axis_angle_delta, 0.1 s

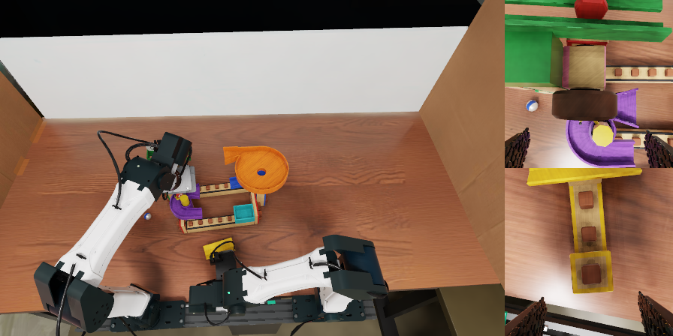R 66 26 80, 41 12 -90, 27 -96 0, 62. L 306 167 245, 53 10 -84, 9 -99 -6, 76. Camera -150 -30 964, 56 -2 -83, -4 -100 0

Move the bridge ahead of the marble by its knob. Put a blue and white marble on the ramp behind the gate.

right position: 0.7 0.1 -1.2; rotation: -0.82 0.03 -0.57 0.2; gripper: 6.2
left position: 0.7 0.2 -1.2; rotation: 0.23 -0.29 -0.93 0.2; gripper: 7.6
